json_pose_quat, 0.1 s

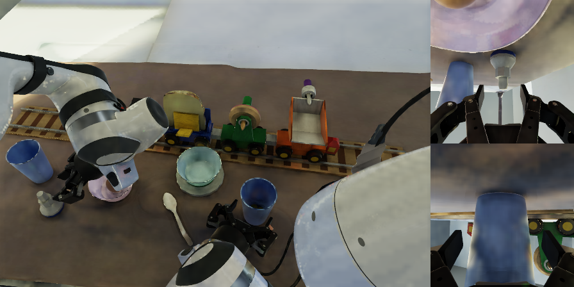R 345 -39 47, 82 -40 -40, 43 90 -1, 87. L 349 424 87, -18 77 -61, -97 -23 0, 56. Camera 9 2 705, 63 8 -77, 9 -100 -3
{"right": {"position": [0.345, -0.039, 0.047], "rotation": [0.533, 0.182, 0.816, -0.128], "gripper": 0.087}, "left": {"position": [0.349, 0.424, 0.087], "rotation": [0.272, -0.703, 0.558, 0.346], "gripper": 0.056}}

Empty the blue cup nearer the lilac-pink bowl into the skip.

{"right": {"position": [0.352, -0.045, 0.034], "rotation": [0.524, 0.186, 0.822, -0.122]}, "left": {"rotation": [0.273, -0.703, 0.558, 0.347]}}
